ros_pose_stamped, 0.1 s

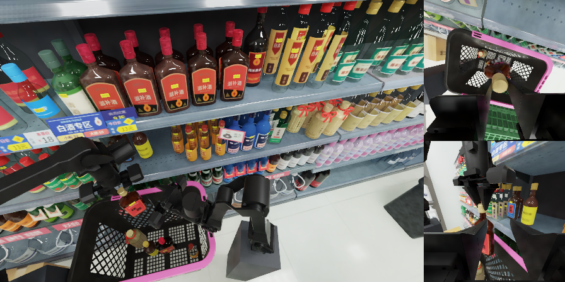R 210 -44 138, 61 79 0, 79 -61 0, 40. L 233 68 145, 5 2 -100, 31 -95 -1, 22. Camera -104 -198 736, 64 -13 -75, -20 -98 0
right_pose: {position: {x: 0.2104, y: -0.0436, z: 0.1379}, orientation: {x: -0.634, y: -0.313, z: -0.634, w: 0.313}}
right_gripper: {position: 0.0403}
left_pose: {position: {x: 0.2328, y: 0.0675, z: 0.1447}, orientation: {x: -0.988, y: -0.154, z: -0.025, w: 0.007}}
left_gripper: {position: 0.0220}

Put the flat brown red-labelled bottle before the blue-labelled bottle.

right_pose: {position: {x: 0.2010, y: 0.0006, z: 0.1218}, orientation: {x: -0.625, y: -0.333, z: -0.624, w: 0.332}}
right_gripper: {position: 0.0399}
left_pose: {position: {x: 0.2349, y: 0.0676, z: 0.1490}, orientation: {x: -0.987, y: -0.160, z: -0.024, w: 0.005}}
left_gripper: {position: 0.0003}
